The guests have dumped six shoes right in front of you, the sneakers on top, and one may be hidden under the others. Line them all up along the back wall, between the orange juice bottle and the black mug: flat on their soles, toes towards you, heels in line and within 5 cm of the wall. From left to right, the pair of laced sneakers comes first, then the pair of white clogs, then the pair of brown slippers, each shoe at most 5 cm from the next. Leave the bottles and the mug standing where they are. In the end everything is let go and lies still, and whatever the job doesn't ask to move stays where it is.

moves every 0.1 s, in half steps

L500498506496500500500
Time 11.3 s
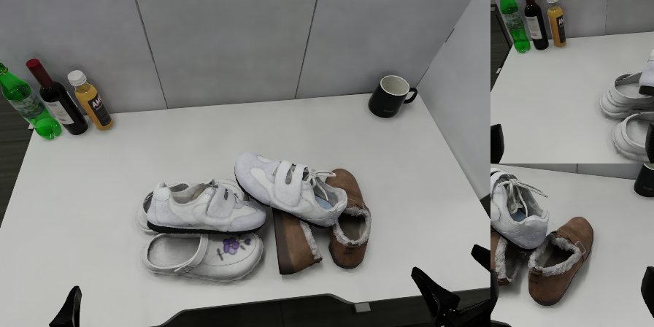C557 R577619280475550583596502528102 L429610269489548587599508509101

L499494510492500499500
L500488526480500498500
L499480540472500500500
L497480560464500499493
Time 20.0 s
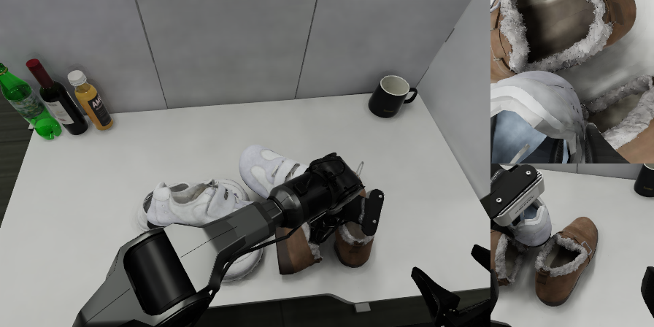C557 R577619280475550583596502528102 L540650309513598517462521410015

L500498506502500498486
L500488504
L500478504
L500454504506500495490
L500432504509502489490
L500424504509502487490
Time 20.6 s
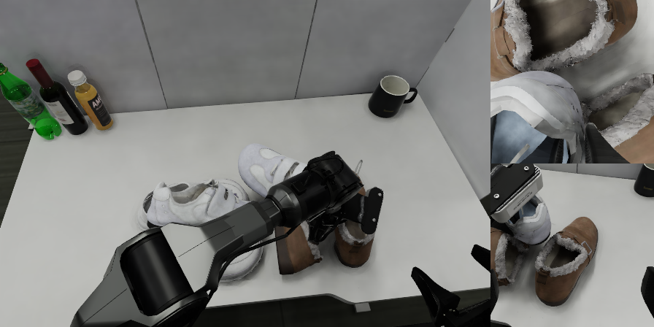C557 R577619280475550583596502528102 L540647310514597518463522410014

L502422504511502485490
L504440502509502487490
L504456502507502491490
L504466502505502492490
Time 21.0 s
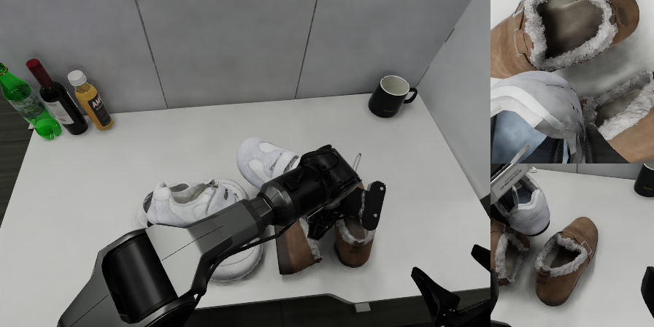C557 R577619280475550583596502528102 L539643310518596520464525410014

L504468502504502494490
L506468502504500494490
L506468500504500494490
L506470500504500494490
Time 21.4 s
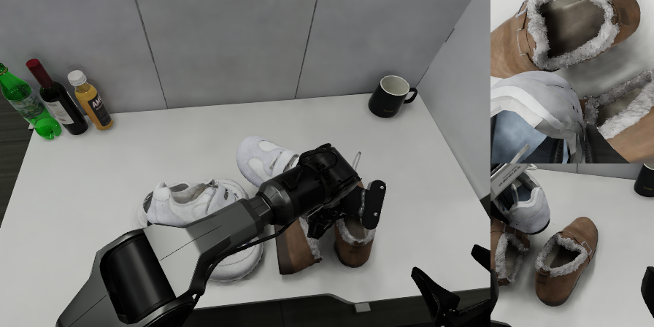C557 R577619280475550583596502528102 L540641310519596520464526411014

L504476500
L504486498
L502496498
hold
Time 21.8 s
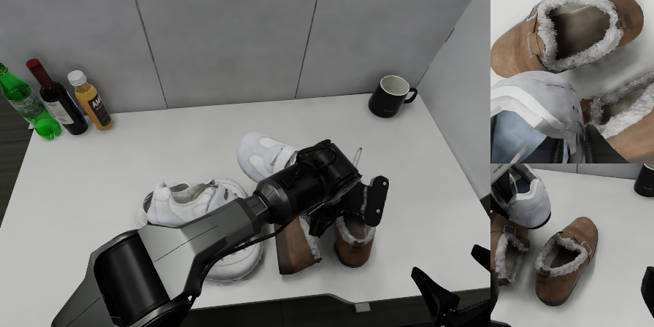C557 R577619280475550583596502528102 L540638310521595522464528411014

hold
hold
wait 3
L495504510500496500490
L490504519498492500490
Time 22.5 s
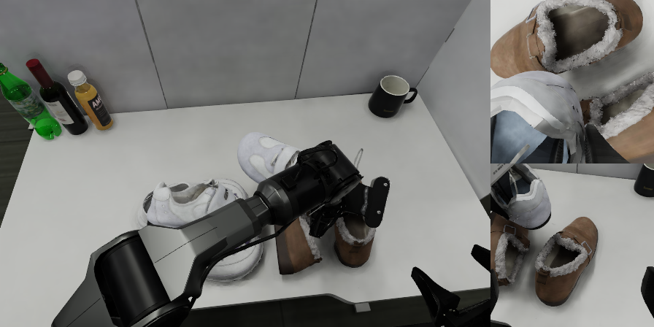C557 R577619280475550583596502528102 L540638310521595522464528411014

L478508542498482498490
L467512564496472496490
L455518579495464494490
L451520586495460494490
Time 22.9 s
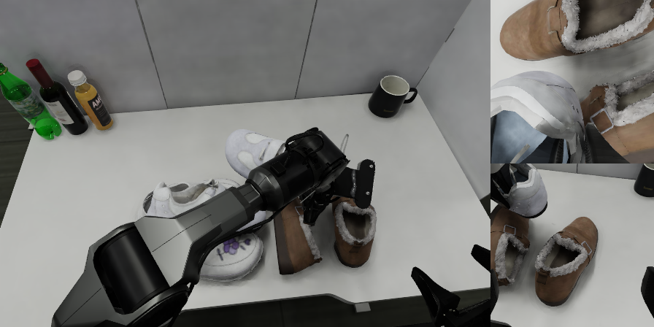C557 R577619280475550583596502528102 L535639319519595524477528407014

L460518573496466494490
L460516571497466492490
L458516569497466492490
L460516567499468492490
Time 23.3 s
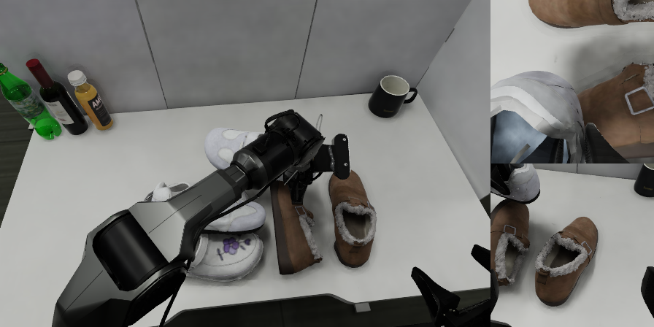C557 R577619280475550583596502528102 L529641330517595526495527404014

L454516569497466492490
L450516572497464490490
L452516566499468492490
L448516566499468490490
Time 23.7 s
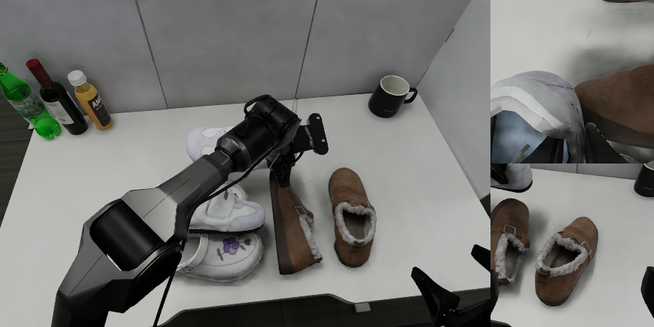C557 R577619280475550583596502528102 L520643341515595528513526404014

L446518566497466490490
L449516562497468490490
L445516562497466490490
L439516561499464490490
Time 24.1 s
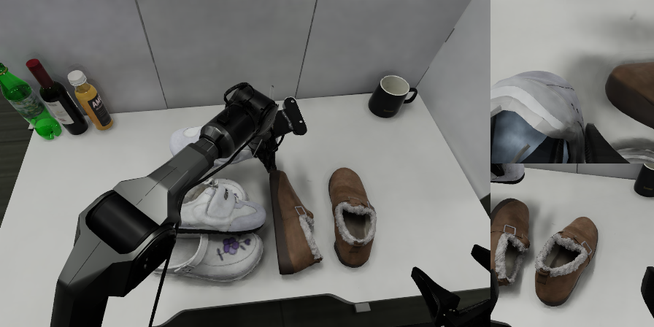C557 R577619280475550583596502528102 L511644351513595530531525408014

L443516556499466490490
L441516557499466490490
L437516559499464490490
L444516552499468490490
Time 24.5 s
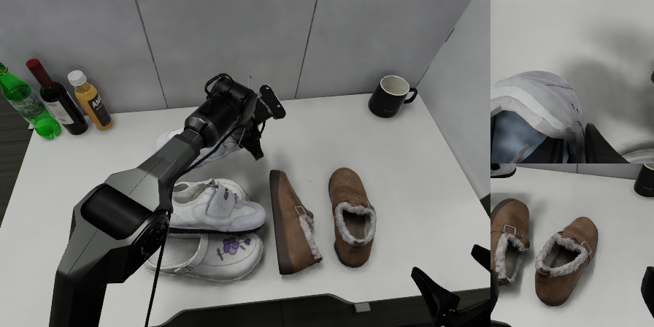C557 R577619280475550583596502528102 L502646359511594532548523415014

L440516551499466488490
L435516555499462488490
L448514546499468488490
L444514548499466488490
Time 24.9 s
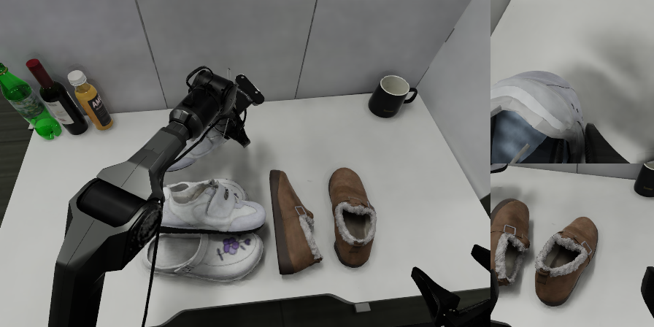C557 R577619280475550583596502528102 L492647368508594534563522426014

L438514549497462486490
L451514538497470488490
L445516536497466488490
L435518537497462488490
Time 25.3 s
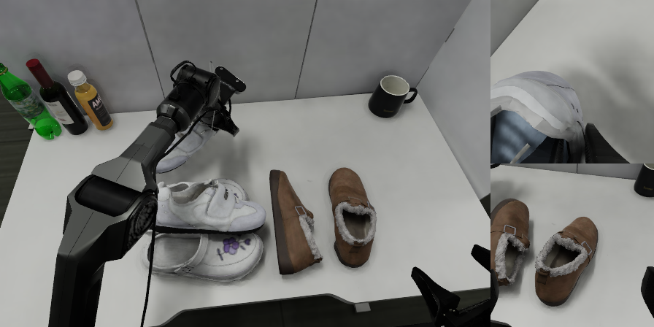C557 R577619280475550583596502528102 L484648375507593536576518438014

L445516530497470490490
L439516529497468490490
L431518533497464488490
L442516527497468490490
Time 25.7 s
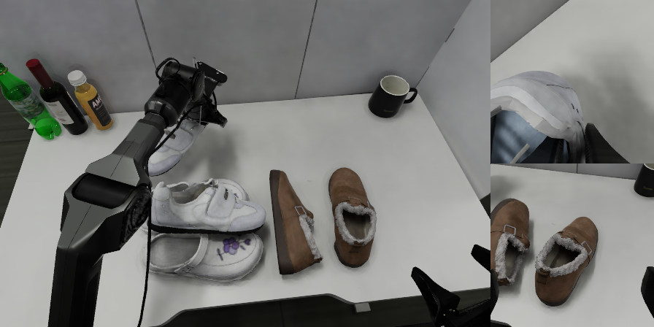C557 R577619280475550583596502528102 L475650381505592538587515452014

L438518527497466488490
L427518528497464488490
L436516523497468488490
L432518521497468488490
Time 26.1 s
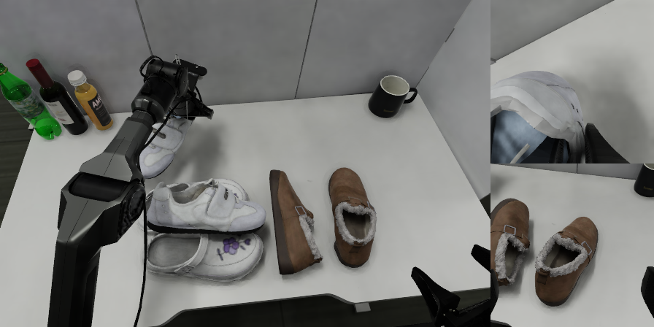C557 R577619280475550583596502528102 L464651385502592539594511468014

L424518522499466488490
L430516520499468488490
L424518520499468488490
L418518517499466488490
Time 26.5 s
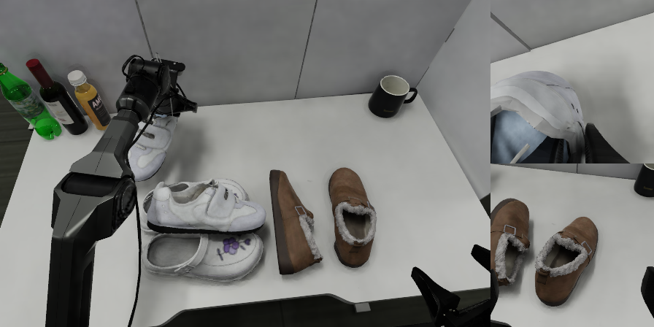C557 R577619280475550583596502528102 L453652389500592540599507484014

L423518514499468488490
L417520513501466488490
L415522513501466488490
L427520512501470488490
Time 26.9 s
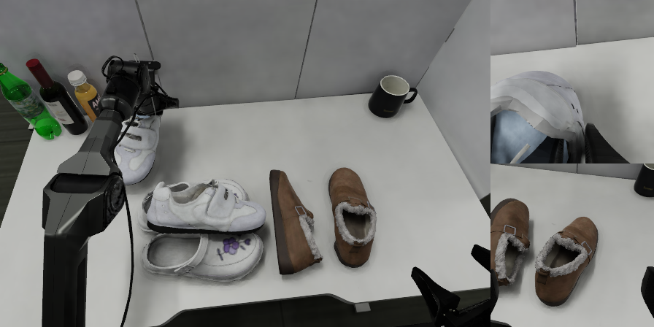C557 R577619280475550583596502528102 L440655391496592540600503502014

L435530511503474490490
L445536510503478490490
L459536507501482492490
L475540506500488494490
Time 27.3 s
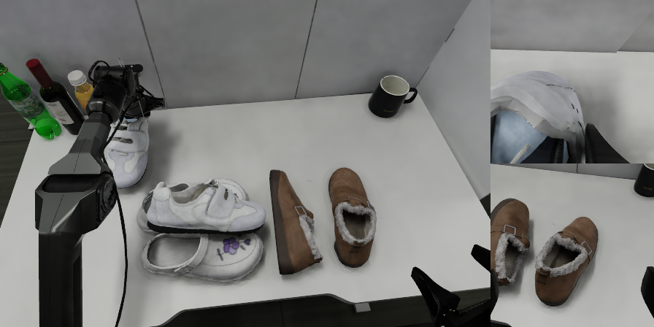C557 R577619280475550583596502528102 L430659393494591540599501513014

L486542505500492494490
L490540505500494494490
L492536505500494494490
L492534503500496496490
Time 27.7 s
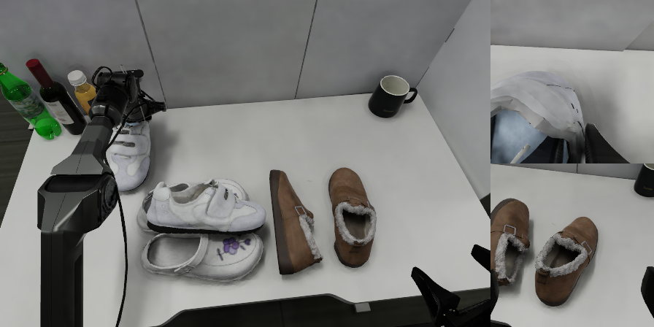C557 R577619280475550583596502528102 L430663393494591540599500514014

L494530504
L494536504
L496536504
L494538504
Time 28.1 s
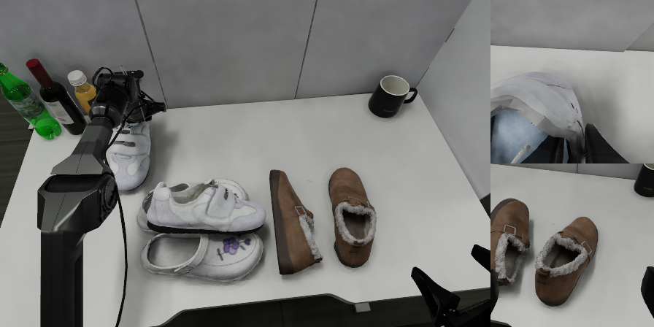C557 R577619280475550583596502528102 L430663394494591541599500514014

L494540504498496496490
L494538504498496496490
L494536502498496496490
L494532502498496496490
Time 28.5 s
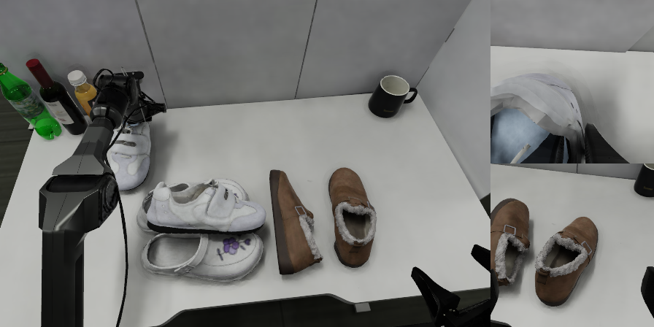C557 R577619280475550583596502528102 L430664394494591541599500514014

L494532500498496496490
L494532500498496496490
L494532500498496496490
L496528500
L498524498
L500518496
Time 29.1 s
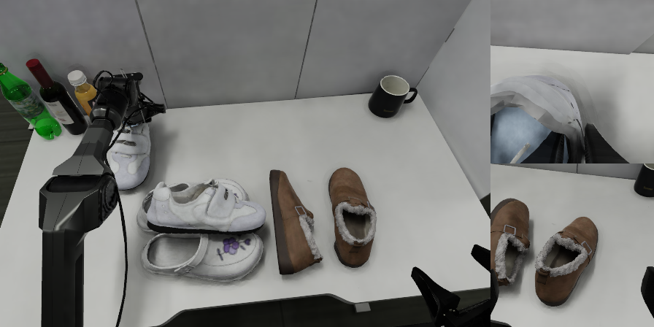C557 R577619280475550583596502528102 L429666395495591542599499516014

L502518496
L502516496
L500516498
L500518496496500500514
L502522494
L502520494496500500507
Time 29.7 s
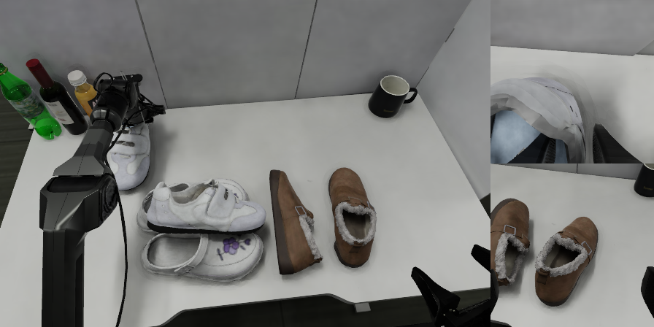C557 R577619280475550583596502528102 L428667395495590543599498516025

L501512490
L503510486492500499500
L503508486492500499500
L503508486492500499500
L503508486492500499500
L503508486492500499509
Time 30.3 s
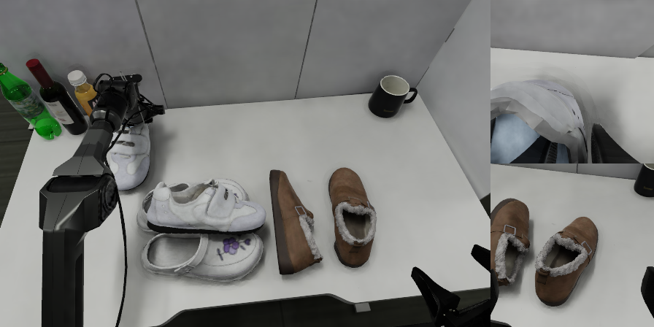C557 R577619280475550583596502528102 L428667396495590543599498516025

L503508488492500499509
L503506490494500500505
L502504494
L502504496
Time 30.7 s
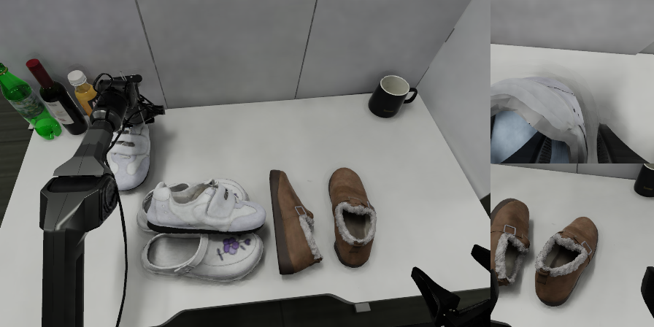C557 R577619280475550583596502528102 L428668395495591542599498517031

L502504496
L503494492
L503486490
L506462478
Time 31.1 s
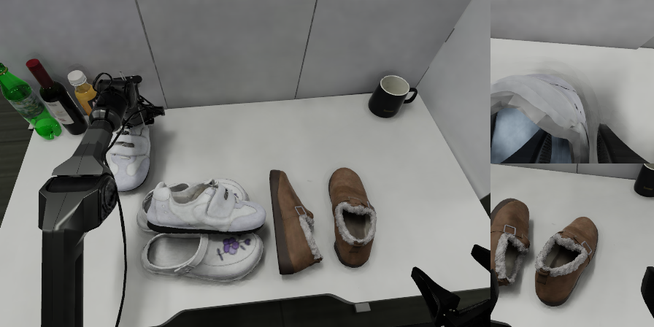C557 R577619280475550583596502528102 L428668393495592540599499517031

L508440473
L525418466502506502500
L539400465506512504500
L557402468507520509500
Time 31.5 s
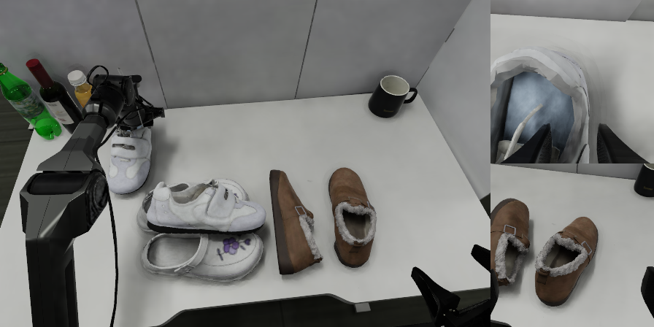C557 R577619280475550583596502528102 L432660385495594534599499514032

L567412469507526513500
L562428477507526513500
L558436475507528515507
L556436472507530517507
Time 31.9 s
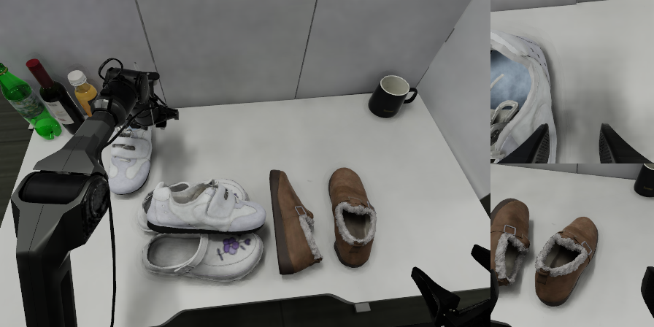C557 R577619280475550583596502528102 L443653378496594532600504501036

L554438472507530517500
L555434466507532517507
L553434462507532517506
L547436464507532515500
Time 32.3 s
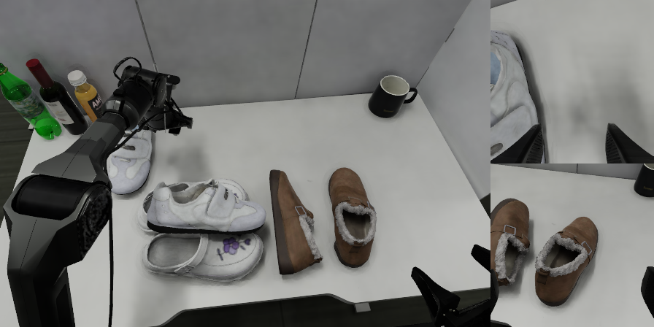C557 R577619280475550583596502528102 L453648370494595530598512484044

L545436460509532515507
L546438456509534515507
L539442459509532515500
L540442455509532515507
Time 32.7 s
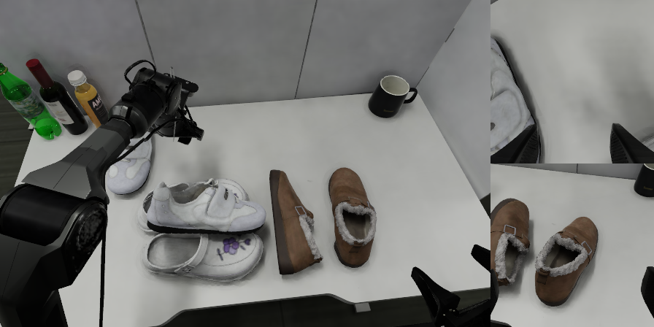C557 R577619280475550583596502528102 L461642360492595530593518468052

L538442449507534515507
L532444454507530513500
L530446452509532515507
L528446446509534515507
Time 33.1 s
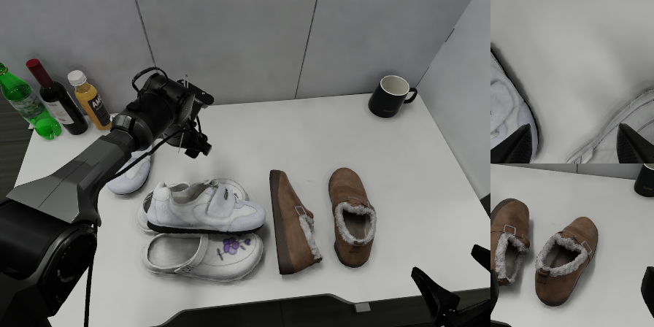C557 R577619280475550583596502528102 L467638349490595529585524452061

L526452454509530513500
L526450450509534513507
L528450446509536515506
L523454458509532513500
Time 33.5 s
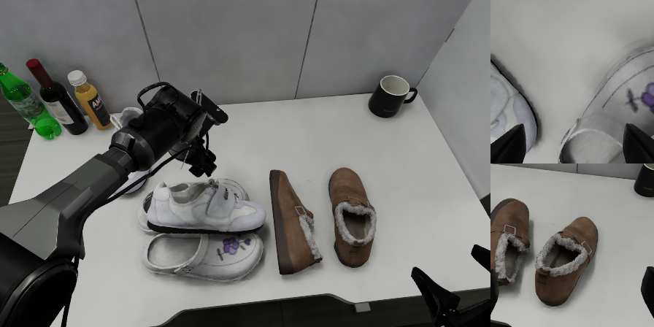C557 R577619280475550583596502528102 L471634338488595530573529438069

L527452458511534513507
L532450452511536515507
L527456466511530511500
L527456462511532511507
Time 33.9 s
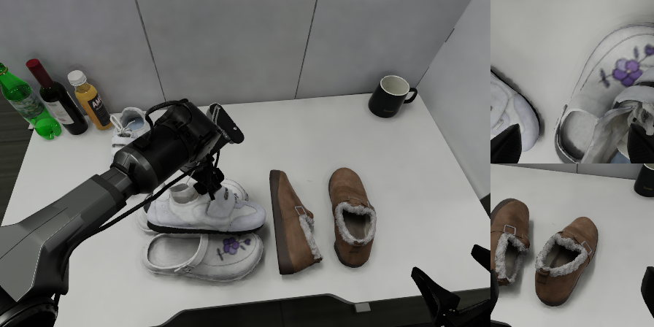C557 R577619280475550583596502528102 L476630329486594532559534427077

L528456454513536513507
L527458440513542517510
L521466434511546519507
L509474433510546521510
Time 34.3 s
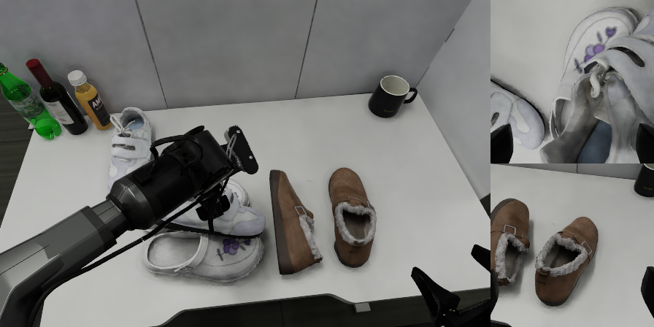C557 R577619280475550583596502528102 L480627318484592537538540417089

L501478436511544519507
L499480460511532511500
L497482468511528509507
L496484470511528509507
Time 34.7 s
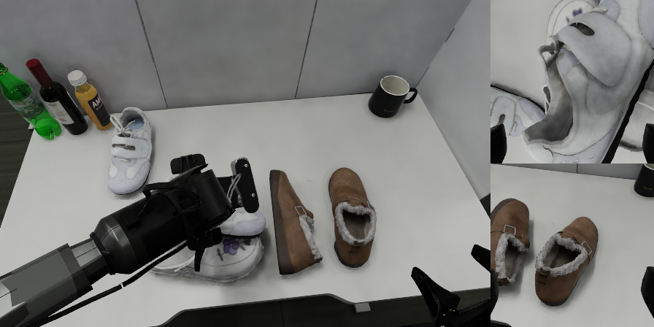C557 R577619280475550583596502528102 L479627308482590540519543412099

L498484470511530509500
L501484482510522505500
L501484488510520503500
L499484490510518501500
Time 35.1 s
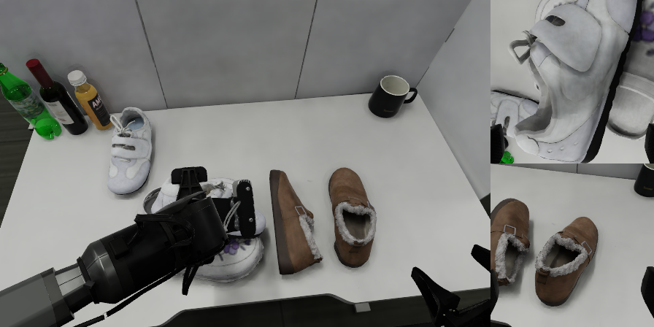C557 R577619280475550583596502528102 L477627302482588543507545411101

L499486490510518501500
L503484492510516501500
L505484492510516501500
L504486494510516499500
